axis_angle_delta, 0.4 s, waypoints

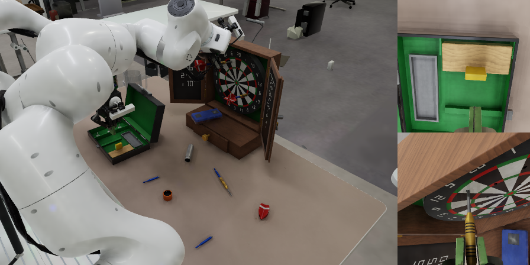R 637 27 289, 65 27 -71, -18 -85 -50, 10. L 286 180 86, -1 0 -100, -100 -7 1, 0. Camera -81 -697 720, 54 61 -58, 75 -66 0

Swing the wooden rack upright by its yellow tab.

right position: -5.2 0.4 1.1; rotation: 0.34 0.83 0.44 0.3; gripper: 0.0
left position: 0.0 -0.9 -3.5; rotation: -0.02 -0.05 -1.00 5.9; gripper: 0.0
